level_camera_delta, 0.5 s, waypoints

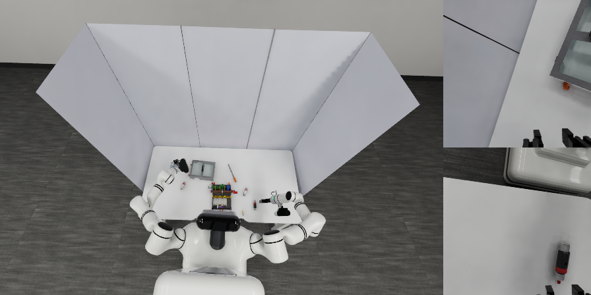R 312 1422 373, -34 93 16, -94 -33 -13, 28. L -298 1347 635, 1 76 64, 33 61 -72, 33. Camera 1504, 1 87 50, 100 -1 0

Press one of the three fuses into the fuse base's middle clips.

R500500500500500500499 L493545416468448469501
